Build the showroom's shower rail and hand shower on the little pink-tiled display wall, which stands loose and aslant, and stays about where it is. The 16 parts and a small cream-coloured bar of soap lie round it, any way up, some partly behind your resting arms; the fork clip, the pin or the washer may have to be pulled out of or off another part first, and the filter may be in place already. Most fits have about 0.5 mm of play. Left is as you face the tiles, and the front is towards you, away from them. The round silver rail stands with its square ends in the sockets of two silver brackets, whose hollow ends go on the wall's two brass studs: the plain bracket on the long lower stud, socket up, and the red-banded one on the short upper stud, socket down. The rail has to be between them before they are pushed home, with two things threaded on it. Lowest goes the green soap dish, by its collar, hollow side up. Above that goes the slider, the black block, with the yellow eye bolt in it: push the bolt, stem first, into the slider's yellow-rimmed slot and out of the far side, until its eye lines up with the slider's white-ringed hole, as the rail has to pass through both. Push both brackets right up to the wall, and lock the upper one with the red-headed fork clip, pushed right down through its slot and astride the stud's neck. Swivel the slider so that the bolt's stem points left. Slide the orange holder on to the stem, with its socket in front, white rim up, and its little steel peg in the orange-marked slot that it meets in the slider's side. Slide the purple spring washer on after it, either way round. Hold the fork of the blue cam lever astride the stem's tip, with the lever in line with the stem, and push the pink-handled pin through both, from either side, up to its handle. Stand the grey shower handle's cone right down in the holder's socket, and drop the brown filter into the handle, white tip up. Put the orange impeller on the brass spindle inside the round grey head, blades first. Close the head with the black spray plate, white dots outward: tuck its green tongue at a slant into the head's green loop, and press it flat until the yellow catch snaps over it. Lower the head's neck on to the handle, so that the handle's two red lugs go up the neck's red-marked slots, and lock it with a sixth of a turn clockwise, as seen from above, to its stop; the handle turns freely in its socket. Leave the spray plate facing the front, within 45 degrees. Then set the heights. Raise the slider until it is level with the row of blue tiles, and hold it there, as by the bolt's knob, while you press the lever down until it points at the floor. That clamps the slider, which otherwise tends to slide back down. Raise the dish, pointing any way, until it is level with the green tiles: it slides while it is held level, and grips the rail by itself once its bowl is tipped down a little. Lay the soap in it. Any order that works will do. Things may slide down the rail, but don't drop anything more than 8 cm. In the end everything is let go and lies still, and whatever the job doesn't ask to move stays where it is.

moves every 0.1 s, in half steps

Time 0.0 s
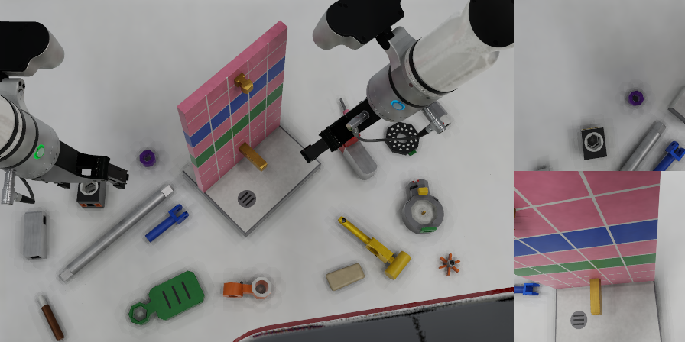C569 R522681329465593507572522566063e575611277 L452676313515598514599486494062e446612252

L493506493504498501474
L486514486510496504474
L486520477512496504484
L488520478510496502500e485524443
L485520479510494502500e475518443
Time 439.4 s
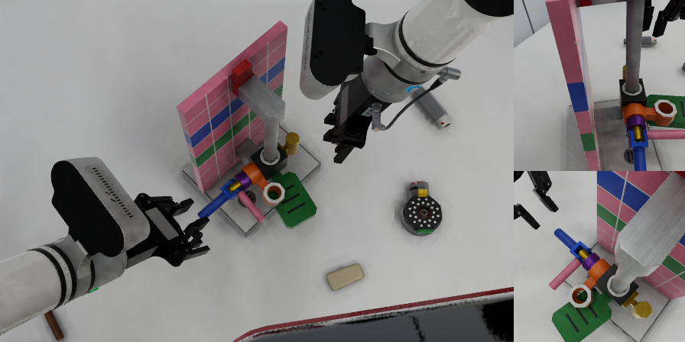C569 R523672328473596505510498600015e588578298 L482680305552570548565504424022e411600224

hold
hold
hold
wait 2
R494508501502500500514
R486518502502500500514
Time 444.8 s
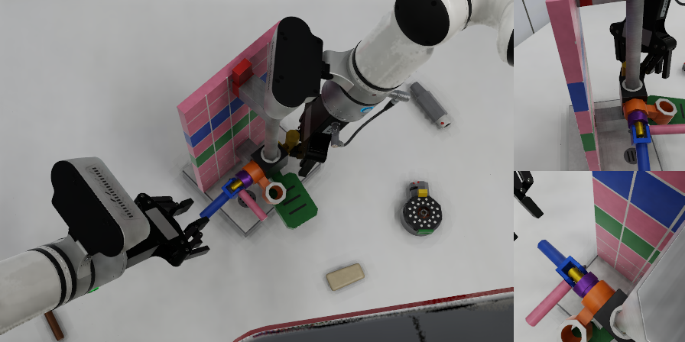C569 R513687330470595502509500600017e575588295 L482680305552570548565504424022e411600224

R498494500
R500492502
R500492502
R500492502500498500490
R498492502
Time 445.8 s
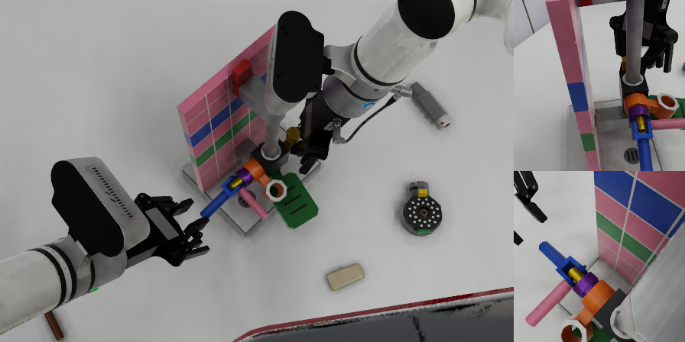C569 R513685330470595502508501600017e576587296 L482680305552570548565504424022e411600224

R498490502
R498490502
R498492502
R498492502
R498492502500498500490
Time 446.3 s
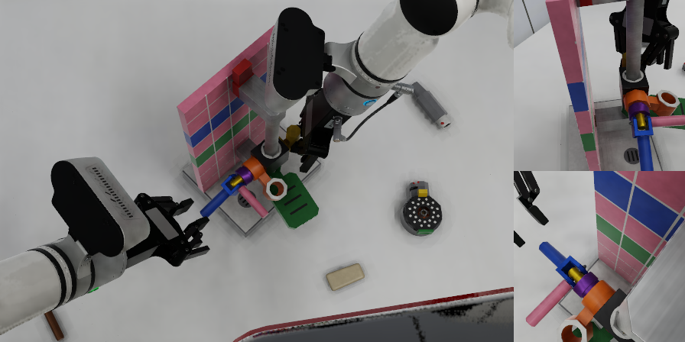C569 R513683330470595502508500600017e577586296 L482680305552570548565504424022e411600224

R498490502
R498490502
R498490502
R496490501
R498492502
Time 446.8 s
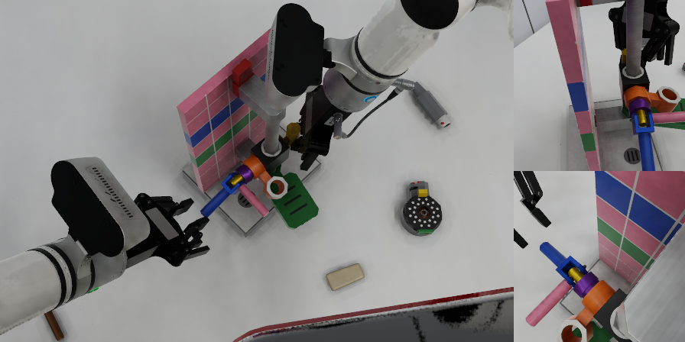C569 R513682330471596502507501600017e577585296 L482680305552570548565504424022e411600224

R498492502
R498490502
R496490501500498502490
R496490501
R498490502
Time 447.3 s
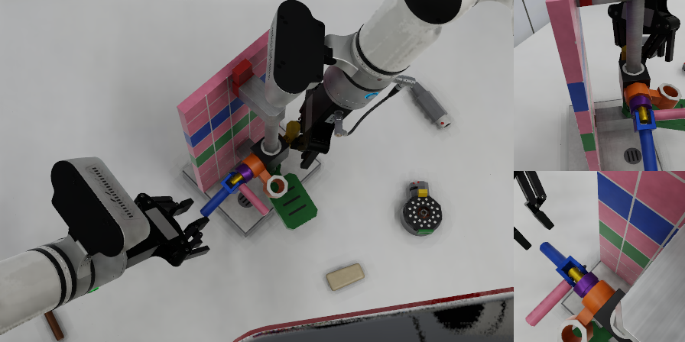C569 R513680330470595501506501600017e577584297 L482680305552570548565504424022e411600224

R498490502
R498492502
R498492502
R498492502
R498490502
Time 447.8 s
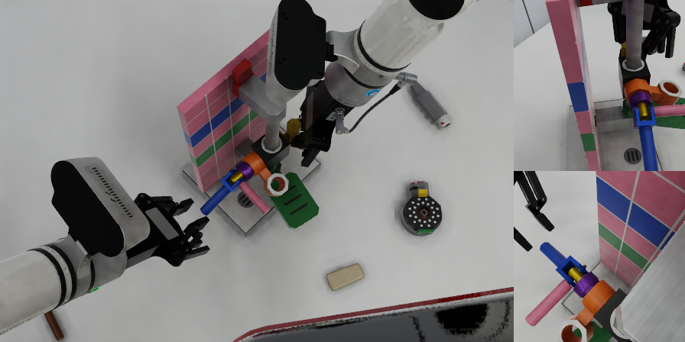C569 R513679330470595501506501600017e577584297 L482680305552570548565504424022e411600224

R496490501
R496490501
R496490501
R498490502500498500490
R498490502
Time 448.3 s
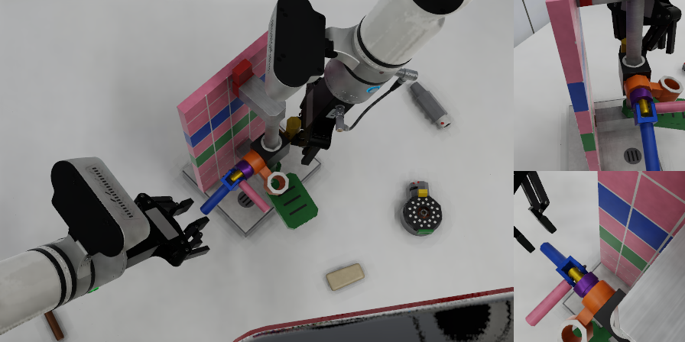C569 R513678330470596501506501600017e577583297 L482680305552570548565504424022e411600224

R498492502
R498492502
R498490502
R496488501
R496490501
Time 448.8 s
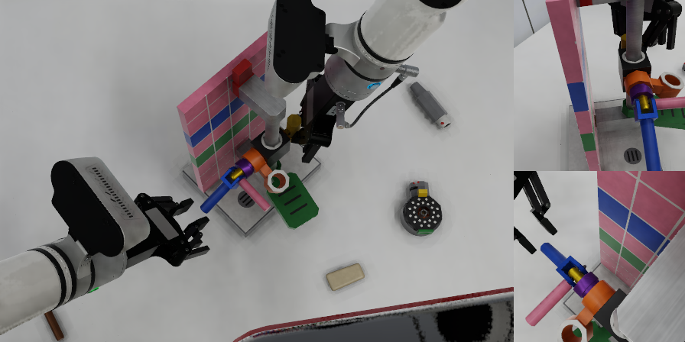C569 R513676330471596501505501600017e578582298 L482680305552570548565504424022e411600224

R496492501
R498492502502498502490
R496490501
R498490502
R498490502
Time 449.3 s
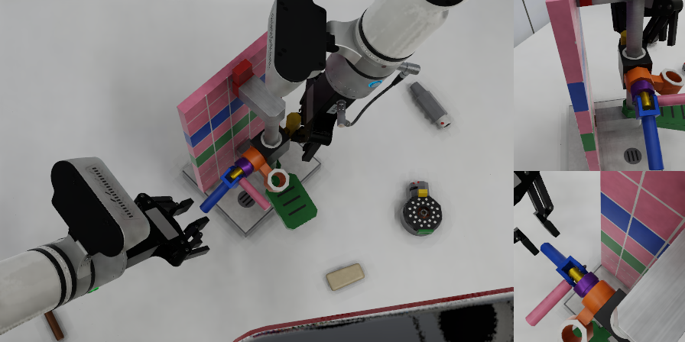C569 R513675330470595501504500600017e578581298 L482680305552570548565504424022e411600224

R498490502
R498490502
R498492502
R496492501
R496490501
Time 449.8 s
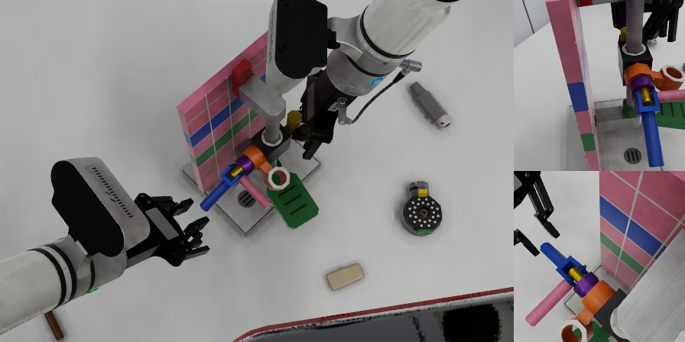C569 R513674330470595501504500600017e579580298 L482680305552570548565504424022e411600224

R496490501
R496490501
R496488501500498502490
R496488501
R498492502
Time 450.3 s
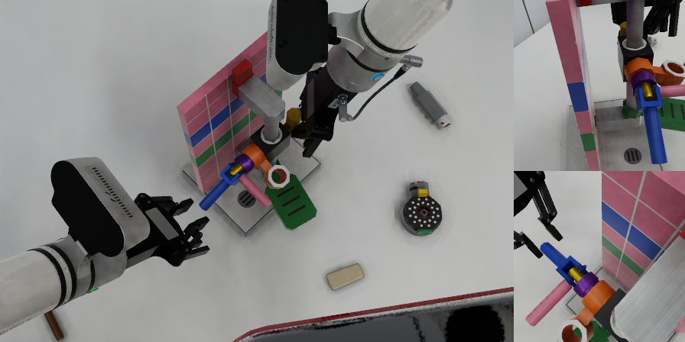C569 R513672330470595501503500600017e579580298 L482680305552570548565504424022e411600224

R498492502
R498490502
R498490502
R498490502
R496490501
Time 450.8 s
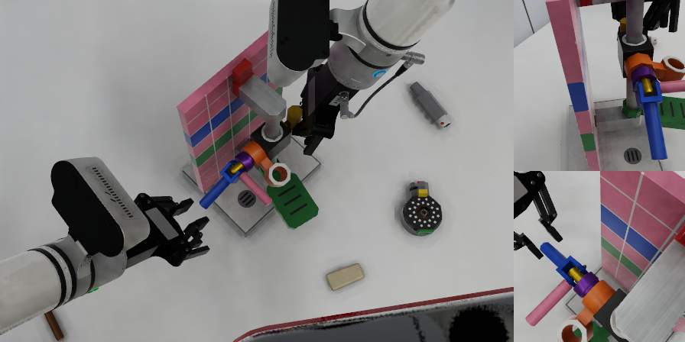C569 R513671330470595501504500600017e579579298 L482680305552570548565504424022e411600224

R496490501
R496492501
R496490501500498500490
R496490501
R498490502
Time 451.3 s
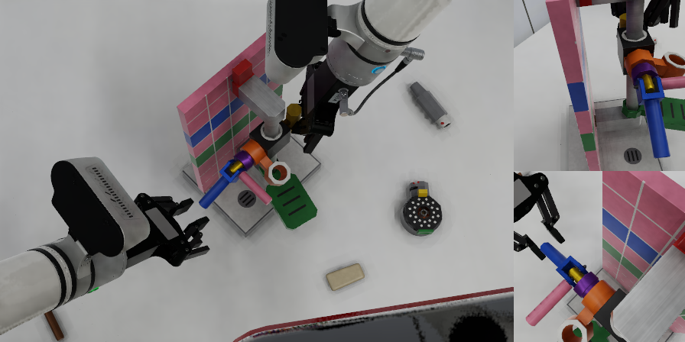C569 R513669330470595500503501600017e579578299 L482680305552570548565504424022e411600224

R498490502
R498490502
R496490501
R496490501
R496490501
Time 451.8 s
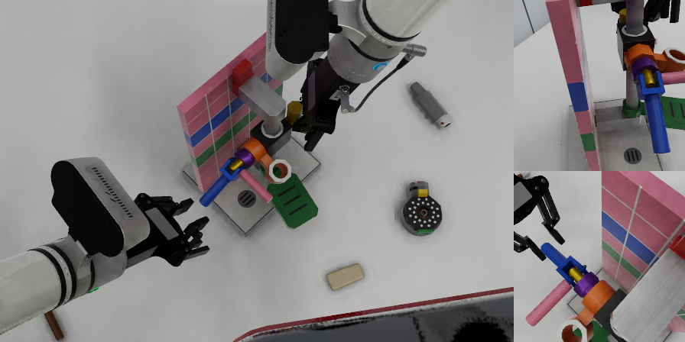C569 R513668330470596500503501600017e579577299 L482680305552570548565504424022e411600224

R496490501
R496490501
R496490501500498502490
R496488501
R498488502
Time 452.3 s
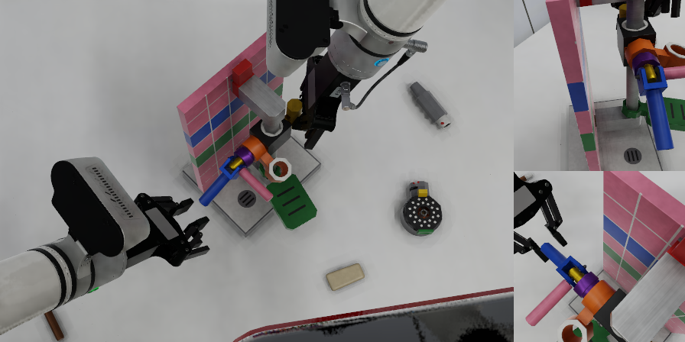C569 R513667330470595500502501600017e579577299 L482680305552570548565504424022e411600224

R498492502
R498494502
R496496501
R496496501
R496496501
R498496502
R498498502
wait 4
L505478483501494504478
L510454467503488509478
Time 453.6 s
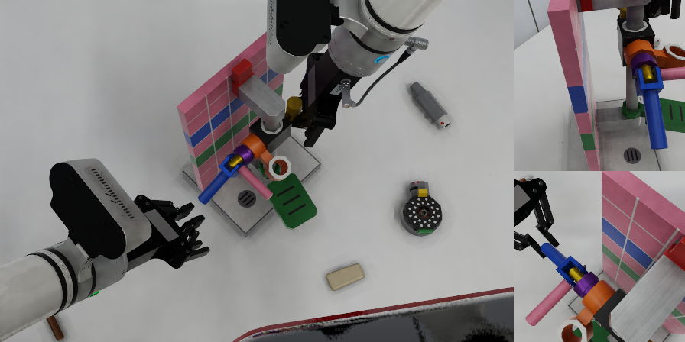C569 R512666330470595500502501600017e579576299 L483677303549571550568505427006e412602221

L513442470506488511488
L508440479504486511500
L507444493505486509500
L507452505505486509500
L507468517505488507500
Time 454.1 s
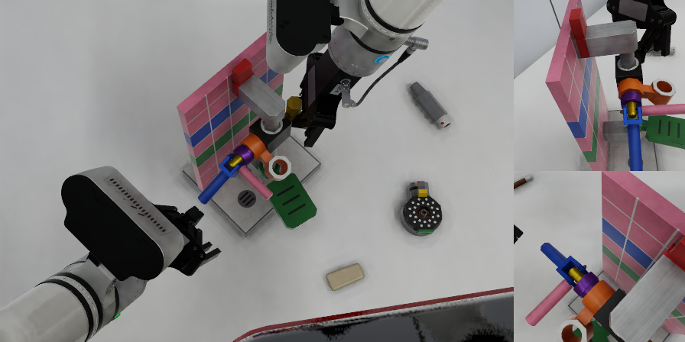C569 R512666330470595500502501600017e579576299 L484663300536573558575514436000e422610210

L508478526505488505500
L505490521501492504500
L508494515502496502500
L504498513
L503500509
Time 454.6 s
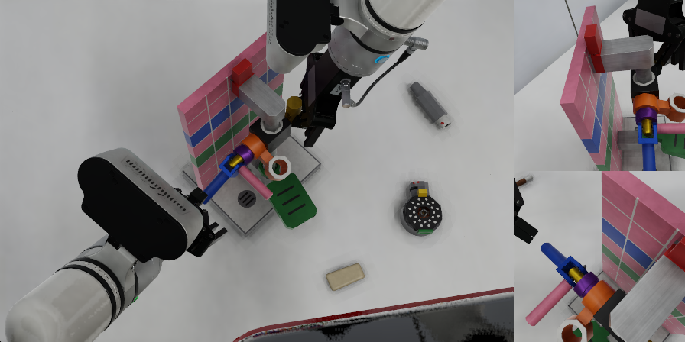C569 R512666330470595500502501600017e579576299 L485662304531572561578517440000e428614213

L503500509500498500500
L503500509
L503502507502498500500
L501502504
L504504501
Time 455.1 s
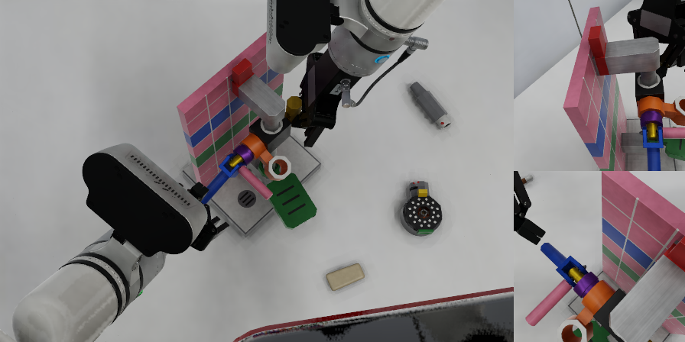C569 R512666330470595500502501600017e579576299 L485662306530572562579518441000e429615213

L502506500
L502506500
L502506500
L504504503
L504504501
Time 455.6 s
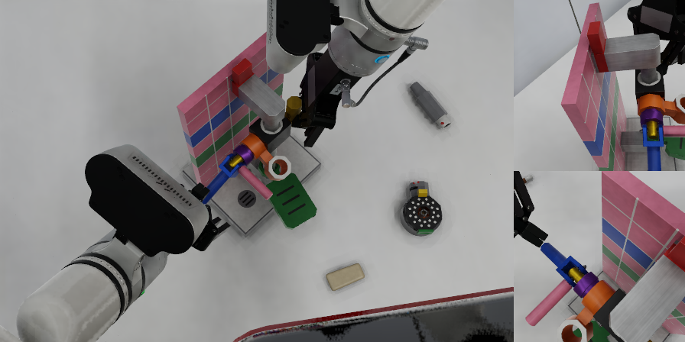C569 R512666330470595500502501600017e579576299 L485663306530572562579518441000e429615213

L504504503
L504504503
L504504501
L506504501
L504504501
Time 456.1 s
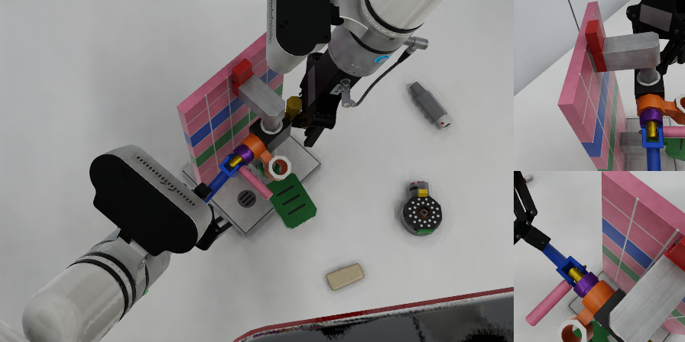C569 R512666330470595500502501600017e579576299 L486664306530572562579518441000e430616213

hold
hold
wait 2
L504508503
L503514505
L504516503498498500500
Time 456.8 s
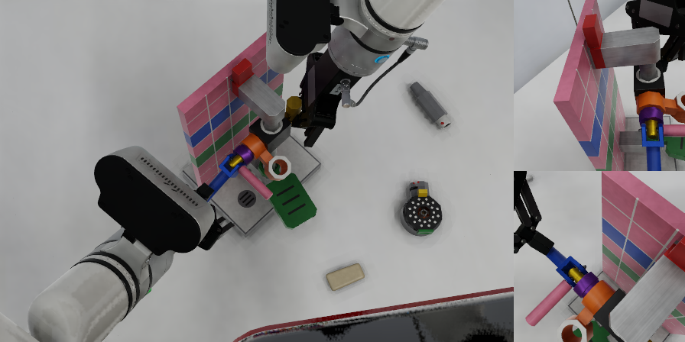C569 R512666330470595500502501600017e579576299 L486666307530572562579518441000e431616213

L505516505
L507516505
L505516505
L507514505
L507516505
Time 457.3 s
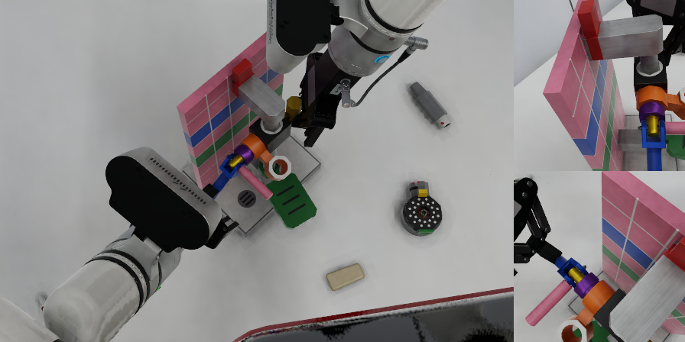C569 R512666330470595500502501600017e579576299 L488670308530572562579518442000e433617214

L509514506
L509514506e498500514
L509512508e495498515
L507508509
L505508509
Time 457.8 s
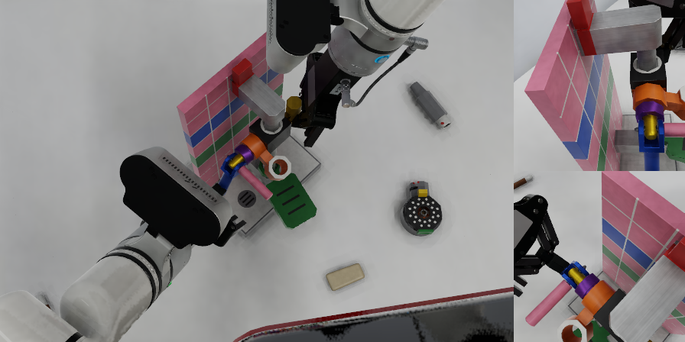C569 R512666330470595500502501600017e579576299 L490673310530573562579517442000e433617216

L507506507
L507504507
L507502507
L507502507e493498515
L507502507e491496515
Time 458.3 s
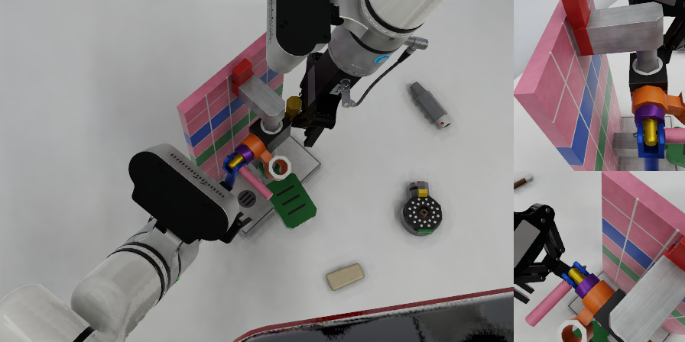C569 R512666330470595500502501600017e579576299 L491675311530573562580517442000e434618218

L503502507
L501500504
L503500505
L503500505
L503500505
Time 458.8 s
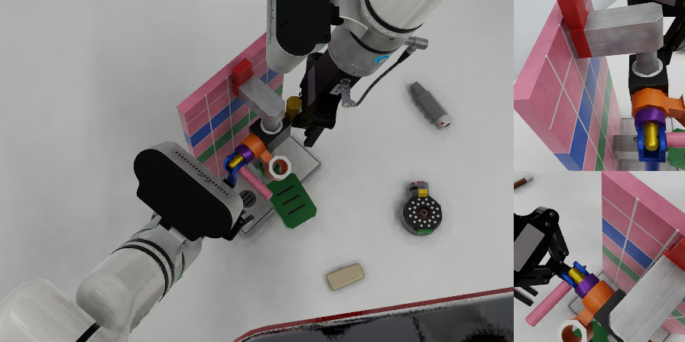C569 R512666330470595500502501600017e579576299 L492675312530573562579518441000e434618219

L503500505
L505500507e491496515
L505500507e491496517
L503500507
L503500505
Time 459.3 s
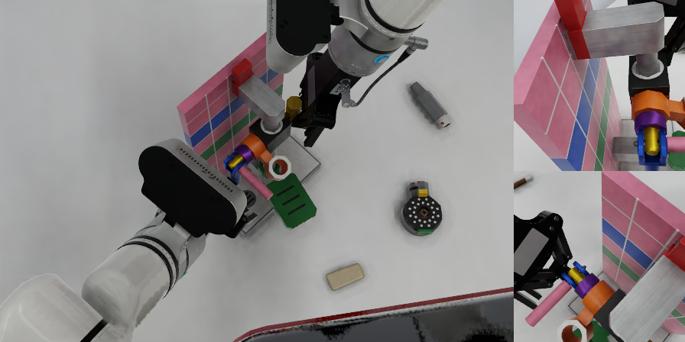C569 R512666330470595500502501600017e579576299 L492676313529573562579517442000e433617221

L503500505
L505498507
L507498507
L507496505
L505494505e492496509
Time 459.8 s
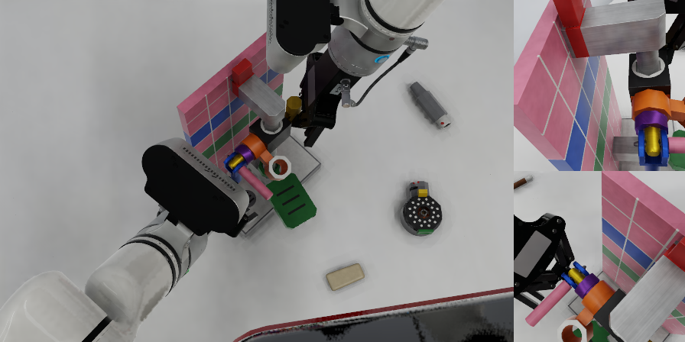C569 R512666330470595500502501600017e579576299 L493677313529573562579517442000e433618222

L505494505e492496509
L503494505
L504494503
L504494503
L504494503
